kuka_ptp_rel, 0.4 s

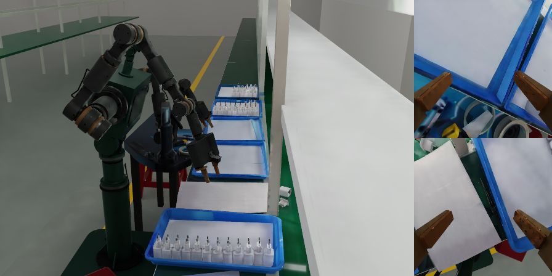R joints 67 89 79 105 5 15 10, 457 -395 159, 34 -14 -93, -37 -93 1, 72. L joints -120 -114 106 -153 42 134 -13, 356 431 81, 50 3 -86, 51 -82 27, 72. Camera 591 -1836 836, -10 93 -34, 99 11 0

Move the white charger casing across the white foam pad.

R: PTP_REL {A1 -12.00, A2 4.16, A3 2.76, A4 -18.97, A5 -10.94, A6 6.25, A7 13.65}
